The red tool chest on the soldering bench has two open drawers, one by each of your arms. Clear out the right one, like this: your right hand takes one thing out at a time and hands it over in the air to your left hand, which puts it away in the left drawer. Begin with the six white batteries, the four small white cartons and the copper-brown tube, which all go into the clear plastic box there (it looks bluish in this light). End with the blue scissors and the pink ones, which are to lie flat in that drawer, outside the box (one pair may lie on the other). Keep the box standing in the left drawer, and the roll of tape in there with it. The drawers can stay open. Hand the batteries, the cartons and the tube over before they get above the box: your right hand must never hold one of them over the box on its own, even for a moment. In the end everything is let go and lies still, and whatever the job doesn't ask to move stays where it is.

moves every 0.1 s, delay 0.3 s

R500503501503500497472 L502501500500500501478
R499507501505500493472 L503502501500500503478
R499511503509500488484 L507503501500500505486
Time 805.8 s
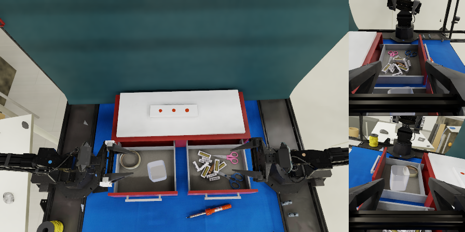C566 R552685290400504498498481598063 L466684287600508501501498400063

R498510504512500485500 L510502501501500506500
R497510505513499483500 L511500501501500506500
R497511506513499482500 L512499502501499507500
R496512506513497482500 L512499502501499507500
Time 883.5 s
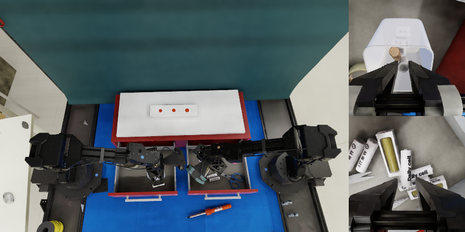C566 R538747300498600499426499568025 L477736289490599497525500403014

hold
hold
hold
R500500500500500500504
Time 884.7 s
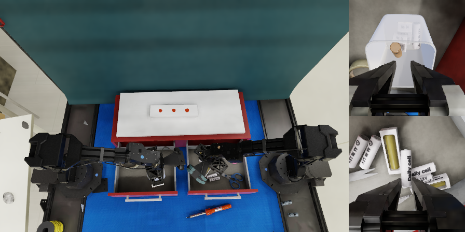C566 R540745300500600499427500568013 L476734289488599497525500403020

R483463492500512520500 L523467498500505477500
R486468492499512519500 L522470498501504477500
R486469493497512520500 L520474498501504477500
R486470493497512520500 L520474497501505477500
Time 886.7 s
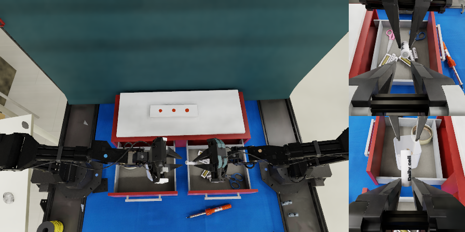C566 R519698290415552499498498600013 L508691290588547503504500400020

R499495499 L502496495
R499494499 L501497495
R499495499 L501497496
R499496500 L501498499
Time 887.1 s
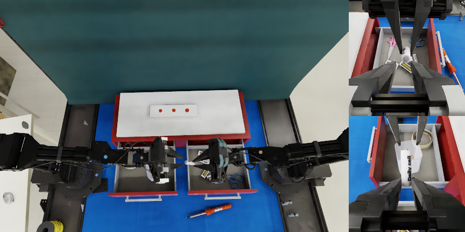C566 R519696289413550499499500600013 L509690290590544504504500400020

R499497500
R499498500
hold
hold
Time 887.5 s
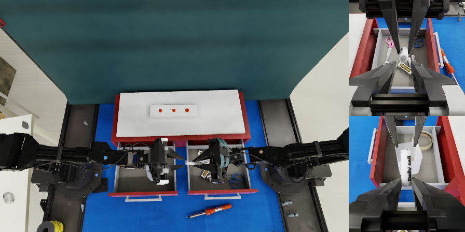C566 R518696289413549499499500600013 L509689289590543503503500400020

R499498500 L503500500500501500506
L506503500500501500506
L507503500
L508501501
L509501502
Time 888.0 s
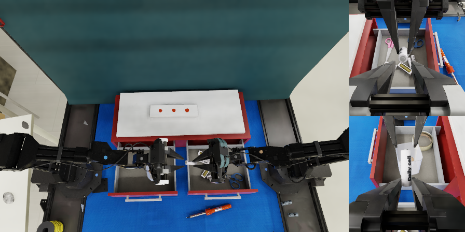C566 R518696289413549499499500600013 L509690289590543502502501400023

L509501503
L509501502
L509501503
L509501504
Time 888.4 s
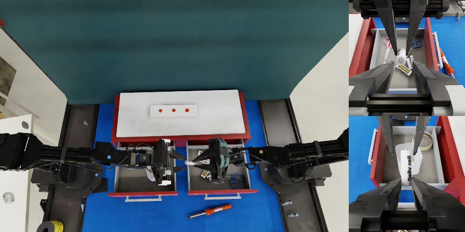C566 R518695289413549499499500600013 L511691288590544502502500400025

L506499503
L503498503
L502497503
L502497503
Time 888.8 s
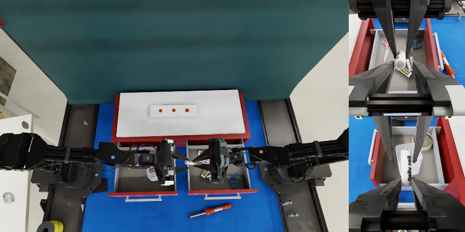C566 R518695289413548499499500600013 L514693288590544501502500400025

L502497503
L502497503
L501499503
L501500502
hold
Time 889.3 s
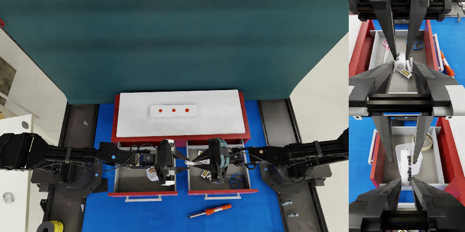C566 R518695289413548499499500600013 L514692288590543501502500400025

hold
hold
hold
hold
